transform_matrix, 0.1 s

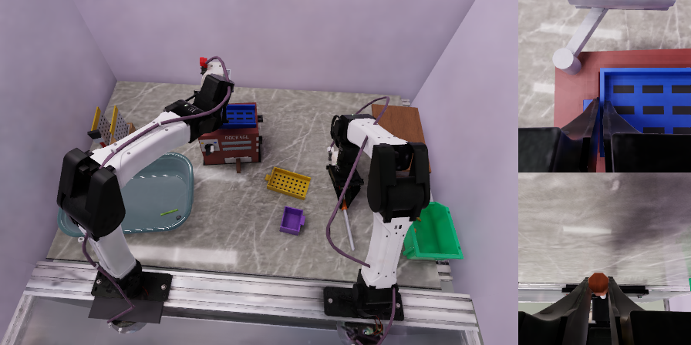R 271 -266 42, -35 -5 -93, 14 -99 0, 15. L 460 133 191, 82 15 -55, 13 -99 -7, 3. Camera -104 -37 849, 49 3 -87, 7 -100 1
right matrix: 0.924 0.142 -0.355 0.271 0.132 -0.990 -0.053 -0.266 -0.359 0.002 -0.933 0.042; gripper: 0.015
left matrix: 0.556 0.134 0.820 0.460 0.020 -0.989 0.149 0.133 0.831 -0.066 -0.552 0.191; gripper: 0.003

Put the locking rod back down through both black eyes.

right gripper: 0.000
left matrix: 0.560 0.137 0.817 0.459 0.085 -0.991 0.108 0.134 0.824 0.009 -0.566 0.181; gripper: 0.000
